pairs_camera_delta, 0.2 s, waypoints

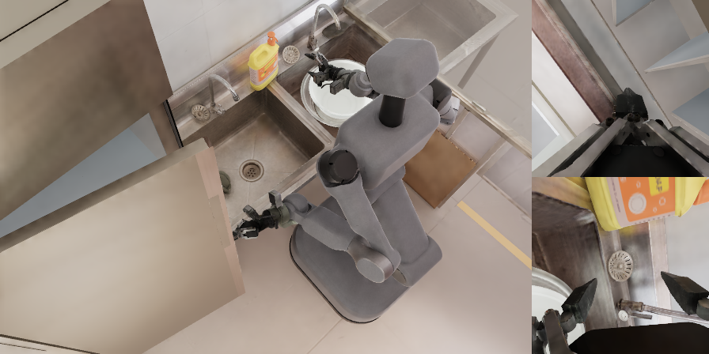R 177 -487 1962, -66 -43 62, -21 -68 -70, 87. L -143 213 1515, -83 36 -42, -53 -30 79, 0. Camera 1673, 0 -41 -91

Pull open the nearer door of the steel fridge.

R: position x=+26 y=-1 z=-7 rotation rx=-3.2 ry=-7.5 rz=+4.0 grip=+1 | L: position x=+20 y=+27 z=-13 rotation rx=-3.7 ry=+2.1 rz=+0.2
